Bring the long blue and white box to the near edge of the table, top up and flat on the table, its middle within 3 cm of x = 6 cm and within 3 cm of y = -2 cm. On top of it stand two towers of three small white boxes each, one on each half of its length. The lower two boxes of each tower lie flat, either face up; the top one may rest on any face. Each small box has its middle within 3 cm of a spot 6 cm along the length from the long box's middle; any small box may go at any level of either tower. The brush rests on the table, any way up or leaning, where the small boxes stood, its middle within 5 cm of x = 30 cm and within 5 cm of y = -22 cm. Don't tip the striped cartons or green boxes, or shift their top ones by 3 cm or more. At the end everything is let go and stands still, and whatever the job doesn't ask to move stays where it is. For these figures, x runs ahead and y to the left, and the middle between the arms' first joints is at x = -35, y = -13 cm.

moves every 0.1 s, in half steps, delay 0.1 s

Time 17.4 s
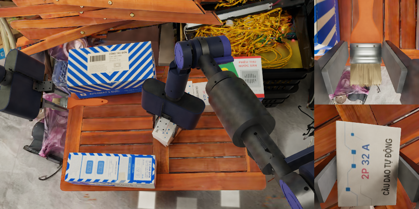C568 R491707313485597480410495544055e543599257 L422689329546589501502500400036e351630249

R498478501
R504456499
R477436486500512500490
R451424471500526500490
R422438456500544500490
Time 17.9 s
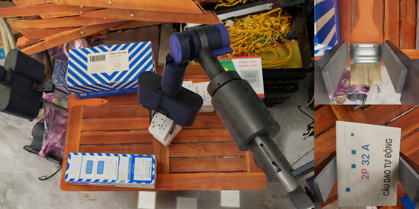C568 R488697312484597482414495551055e546607253 L422689329546589501502500400036e351630249

R403456446500558500490
R398470443498564501490
R403482446498566501490
R403490446500566500490
R401494446500566500490
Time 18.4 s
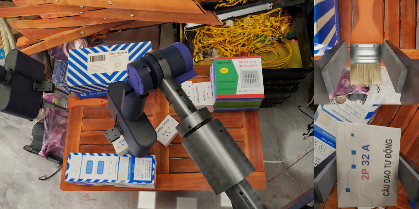C568 R461687297477597494462496592055e538617238 L422689329546589501502500400036e351630249

R396506444501560502490
R394514441501556502490
R422530456500538500490
R451542474500520500490e478490493
R481538490499510498490e499494508
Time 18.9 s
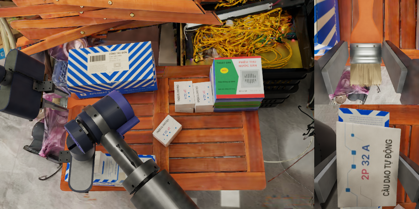C568 R440692285476597505503496600055e526618226 L422689329546589501502500400036e351630249

R496528498
R501514502
hold
hold
hold
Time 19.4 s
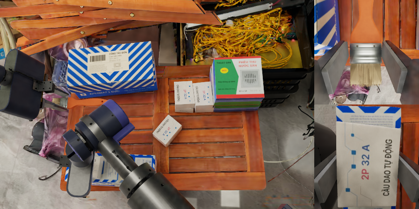C568 R439697284476597505506496600055e526618226 L422689329546589501502500400036e351630249

R498498501500500500531
R500498500500500500531
R504478499500500500523
R509456498
R539438511500492500500e542512530
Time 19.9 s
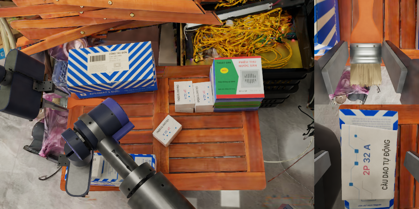C568 R439693285476597505505496600085e528618227 L422689329546589501502500400036e351630249

R566430525502482499500e560512546
R594462548503464495500
R603494559503448492500
R610516564503440492500
R609526565503434492500
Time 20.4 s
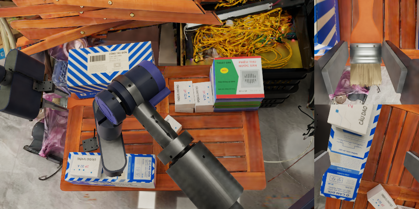C568 R459684294478598500472494596085e541620238 L422689329546589501502500400036e351630249

R611538565503440492500
R610542566503448492500
R602542560502460493500
R591538554502470496500
R565528539503482497500
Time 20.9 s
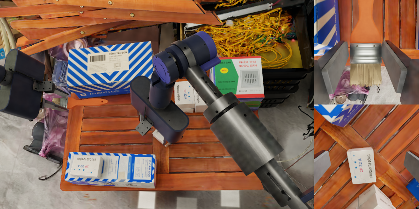C568 R486694309487599493429495570085e554616248 L422689329546589501502500400036e351630249

R543518526502492499500
R520508511
R505502503
hold
hold
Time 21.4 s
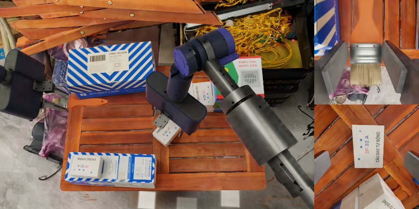C568 R494698314488599493425495566085e557615251 L422689329546589501502500400036e351630249

R495528504500498500500
R494556508
R493566504
R492570499499498498500
R490554498
R490536498
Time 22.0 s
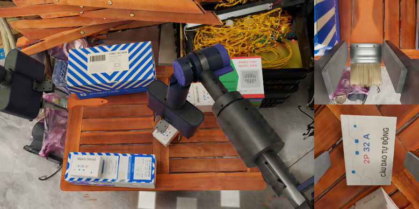C568 R494713315489599493424496565085e551613251 L422689329546589501502500400036e351630249

R496518498
R499504498
hold
hold
hold
R500500500500500500460
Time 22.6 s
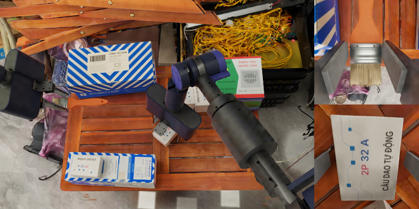C568 R493716315489599493424496565085e548611251 L422689329546589501502500400036e351630249

R500500500500500500460
R500500500500500500460
R500500500500500500460
R500500500500500500460
R500500500500500500460
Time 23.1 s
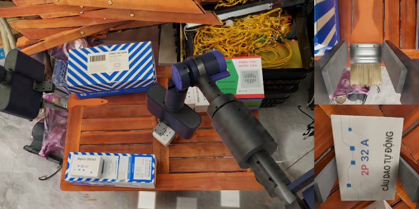C568 R493716315489599493424496565055e548611251 L422689329546589501502500400036e351630249

R500476500
R500454500
R488424492500502500490
R477402486500504500490
R447406469501522502490
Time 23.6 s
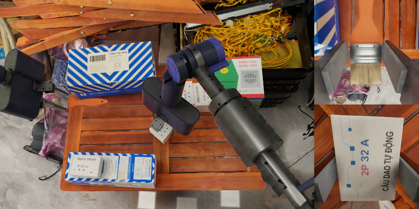C568 R489701314488599494425496566055e551613250 L422689329546589501502500400036e351630249

R421418454501542502490
R406436443500552500490
R395446440500556500490
R389456435500558500490e423500453
R387464433500560500490e417494453
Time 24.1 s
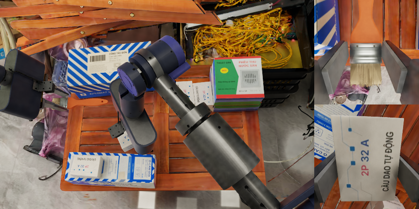C568 R466684300487599500466495594055e541615243 L422689329546589501502500400036e351630249

R386476432500554500490
R387484433501546502490
R414508450501532502490
R442532466500520500490
R474534485500510500490
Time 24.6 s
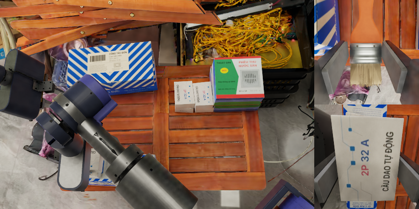C568 R443683286488599504502496600055e525612233 L422689329546589501502500400036e351630249

R493526495
R499514498
R500504500e502496509
Re502496509
hold
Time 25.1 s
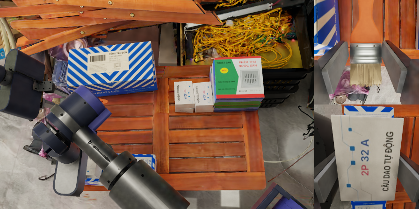C568 R440688284487599504505496600055e523611232 L422689329546589501502500400036e351630249

hold
hold
R500500500500500500536
R500500500500500500536
R502478499500500500526
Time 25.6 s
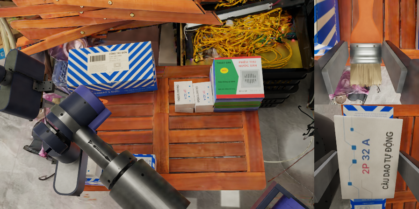C568 R441688284488599504505496600075e524611233 L422689329546589501502500400036e351630249

R504456499
R529434515
R551422532500500503500
R579446558500500506500e570514545
R596474575501498507500e586518548
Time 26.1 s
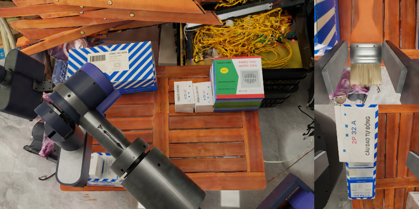C568 R448673289485599505505496600090e530613237 L422689329546589501502500400036e351630249

R607494585501498507500
R606502583499500511500
R606516583500500513500
R605524582500500513500
R603532580499500511500
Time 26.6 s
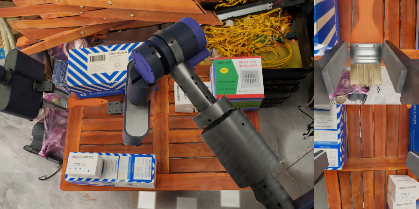C568 R474673310476597505502496600090e552617246 L422689329546589501502500400036e351630249

R602536581499500508500
R601542577499500508500
R599544576499500508500
R590542571501502507500
R580540566500502506500
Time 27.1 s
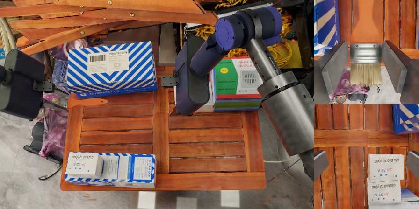C568 R502685332468595504502496600090e568617251 L422689329546589501502500400036e351630249

R558530545
R537516531
R516506515
R504502505e495502497
Re495506494
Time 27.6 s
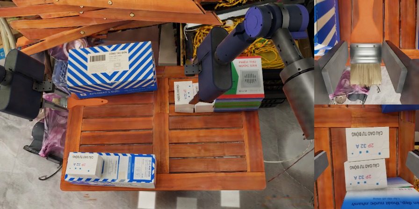C568 R511689339467594504502496600090e571613255 L422689329546589501502500400036e351630249

hold
hold
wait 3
R490520498501496502500
R479542497501494502500
R476546497500494500500
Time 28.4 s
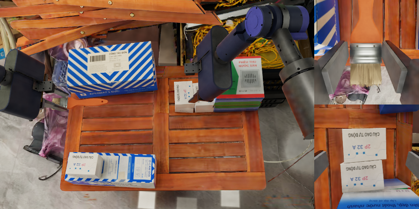C568 R509693339465594504500496600090e569613255 L422689329546589501502500400036e351630249

R476540497500492500500
R486520499
R494504500
hold
hold
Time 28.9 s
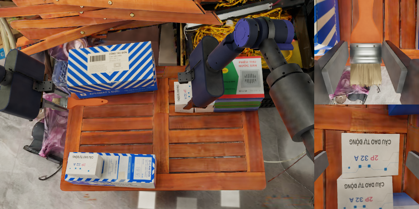C568 R506699339465594502497496600090e565611256 L422689329546589501502500400036e351630249

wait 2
R498508504
R494514508
R490522506
R487528503
R487528500
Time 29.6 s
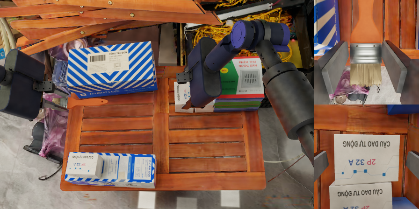C568 R505704340465594503497496600090e562608258 L422689329546589501502500400036e351630249

R487526503
R491514502
R496502501
hold
hold
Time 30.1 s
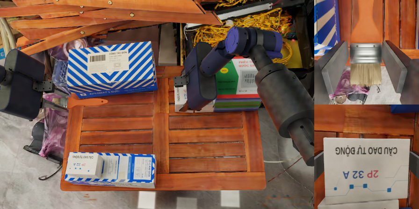C568 R504707340466594503497496600090e558604260 L422689329546589501502500400036e351630249

hold
R500500500500500500460
R500498500500500500460
R500500500500500500460
R500500500500500500460
R500500500500500500460
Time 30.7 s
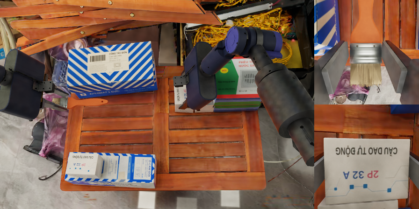C568 R503707340466594503497496600076e559605259 L422689329546589501502500400036e351630249

R495478497
R488458495
R472438474
R459422456
R443426428500502500490
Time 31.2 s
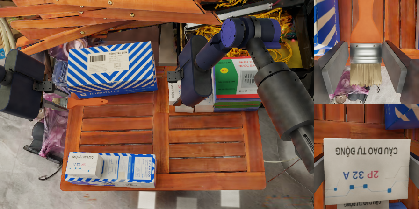C568 R498695338465594504497495600076e561611255 L422689329546589501502500400036e351630249

R429430411
R421436402500502500490
R417438403
R409448404500504500490e448526452
R402454408e440516454
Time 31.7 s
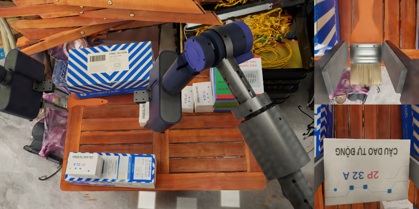C568 R477676312466594505501495600076e556622242 L422689329546589501502500400036e351630249

R392466411500504500490
R387474418
R380484421500502500490
R377492424
R402514442500502500490
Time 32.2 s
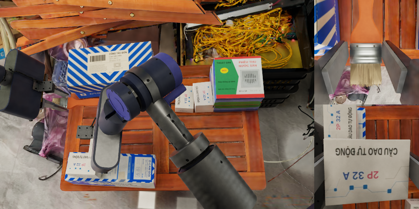C568 R451671292466594505505497600076e541623234 L422689329546589501502500400036e351630249

R429532458e475492492
R466538479e501498504
R492530497
R500516500
R500506500
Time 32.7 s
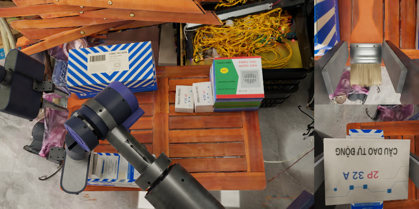C568 R438678285466594505505496600076e534621231 L422689329546589501502500400036e351630249

R500500500
hold
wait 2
R500500500500500500515
R500500500500500500515
R504474499500500500510
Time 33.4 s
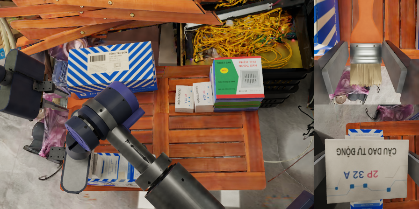C568 R438678285466594505506496600091e536621232 L422689329546589501502500400036e351630249

R511450498e518494524
R538424507e534494537
R564408519
R596450538502498496500
R621498554501498492500
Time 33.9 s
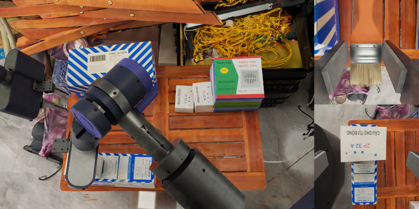C568 R448662287466594505504496600091e542620237 L422689329546589501502500400036e351630249

R631528564499498490500
R627536565501496489500
R624538570500496487500
R619538577500496487500
R616538582501496489500
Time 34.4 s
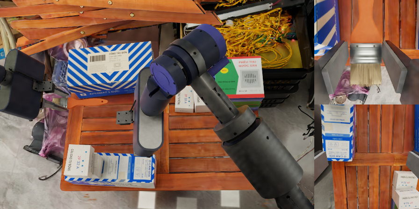C568 R480670303476597504500496600091e560621245 L422689329546589501502500400036e351630249

R613536585501496489500
R611536589499498490500
R608534592501498492500
R598532587499498493500
R590530583500498494500
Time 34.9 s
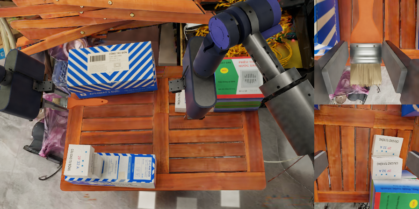C568 R509679326484599503495496600091e571616253 L422689329546589501502500400036e351630249

R563520561e497476521
R544512542500500497500e489482512
R518506518
R502500506
hold
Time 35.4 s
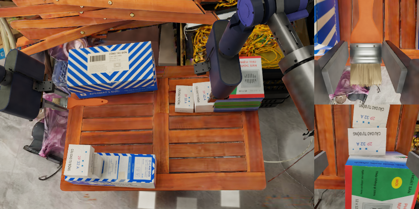C568 R522684338488599503495496600091e572611258 L422689329546589501502500400036e351630249

hold
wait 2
R498516501
R497534503
R494552502
R491564502
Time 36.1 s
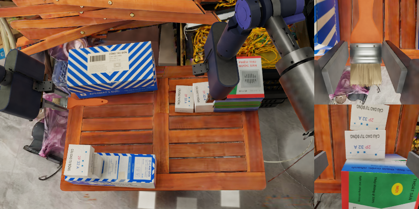C568 R521688339487599504495496600091e571610258 L422689329546589501502500400036e351630249

R493550501
R494534500
R496516501
R497504500
R500500500
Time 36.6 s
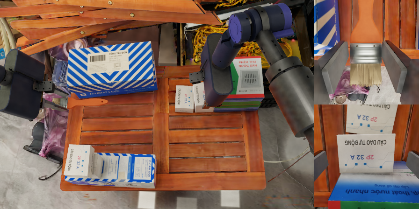C568 R520698339487599503495496600091e567610257 L422689329546589501502500400036e351630249

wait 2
R500510500
R502520499
R499528498
R497532500
R496530501
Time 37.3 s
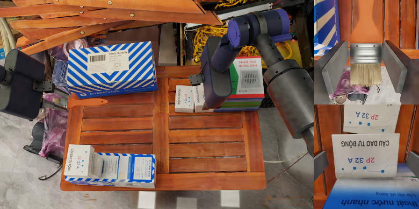C568 R520702339487599503495496600091e566610257 L422689329546589501502500400036e351630249

R495528504
R496516501
hold
hold
hold
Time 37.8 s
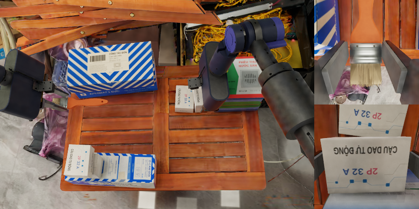C568 R519707339487599503495496600091e563609258 L422689329546589501502500400036e351630249

hold
R500500500500500500460
R500500500500500500460
R500500500500500500460
R500500500500500500460
R500500500500500500460
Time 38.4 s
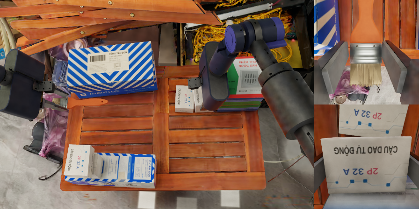C568 R519707339487599503495496600077e563609258 L422689329546589501502500400036e351630249

R495480497
R490458495
R469444474
R452440454500502500490
R432458421500504500490
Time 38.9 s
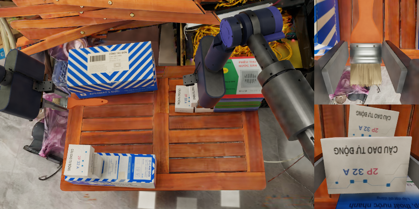C568 R514697336487599504495495600077e565612255 L422689329546589501502500400036e351630249

R417474403
R410486393499504498490
R410486395500506500490e456542440
R409488394500504500490e452538438
R407488392500506500490
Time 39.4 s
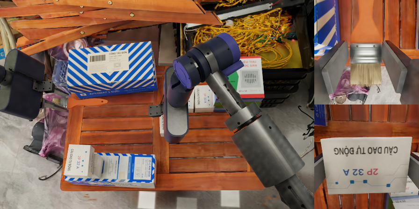C568 R490690308488599504501496600077e558624241 L422689329546589501502500400036e351630249

R409490394
R410492395500504500490
R430514418
R450534442
R475536471
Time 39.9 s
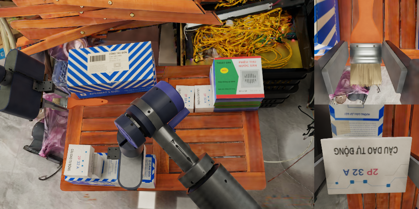C568 R471690286488599505504496600076e548628230 L422689329546589501502500400036e351630249

R493530492
R500516500e511500506
R502504499e511500509
hold
hold
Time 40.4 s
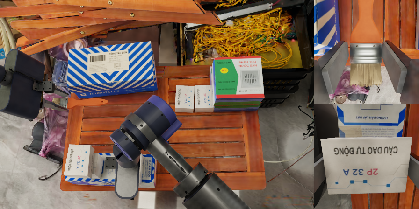C568 R469696283488599504504496600076e548630228 L422689329546589501502500400036e351630249

hold
hold
R500500500500502500514
R500500500500502500514
R502478499500500500510
R504456499
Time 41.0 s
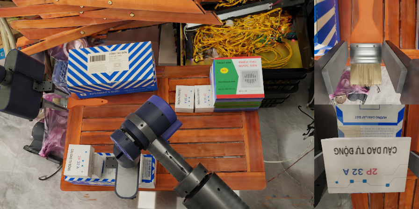C568 R469695283488599505504496600091e548629229 L422689329546589501502500400036e351630249

R515426508
R526406515e521484537
R559444547501502507500e554494538
R588488575502502511500
R598522587500504513500
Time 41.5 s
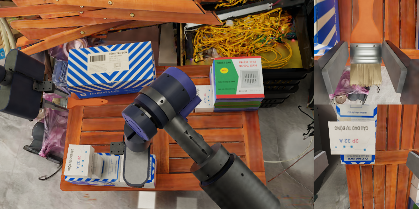C568 R478679290485599505504495600091e555627235 L422689329546589501502500400036e351630249

R588536590500504516500
R581542594499504514500
R575542599500504513500
R567542603500504513500
R563538607499504511500
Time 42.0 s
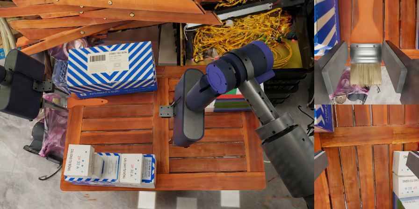C568 R499690314472596506506496600091e571627240 L422689329546589501502500400036e351630249

R555534601499504508500
R547530591501502507500
R531520566
R519512544
R508504522
